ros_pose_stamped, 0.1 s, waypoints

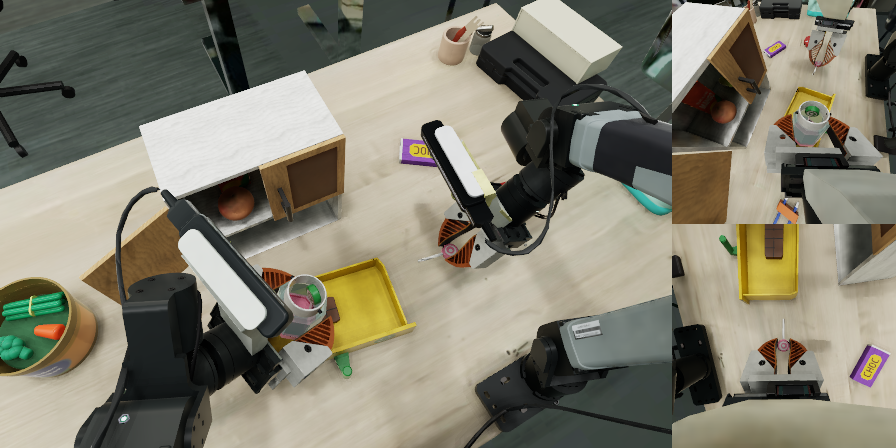R 218 -229 58, 6 50 -86, 99 -17 -3, 25. L 223 27 127, 24 -76 -61, -97 -25 -8, 63. Camera 66 58 659, 41 -21 -89, -46 -89 0
right_pose: {position: {x: 0.2181, y: -0.2291, z: 0.0580}, orientation: {x: -0.740, y: -0.620, z: -0.190, w: 0.179}}
right_gripper: {position: 0.0247}
left_pose: {position: {x: 0.2233, y: 0.0273, z: 0.1273}, orientation: {x: 0.698, y: -0.564, z: 0.369, w: 0.243}}
left_gripper: {position: 0.0630}

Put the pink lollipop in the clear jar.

right_pose: {position: {x: 0.2241, y: -0.2319, z: 0.0659}, orientation: {x: -0.736, y: -0.627, z: -0.196, w: 0.162}}
right_gripper: {position: 0.0109}
left_pose: {position: {x: 0.2230, y: 0.0272, z: 0.1276}, orientation: {x: 0.695, y: -0.564, z: 0.371, w: 0.245}}
left_gripper: {position: 0.0469}
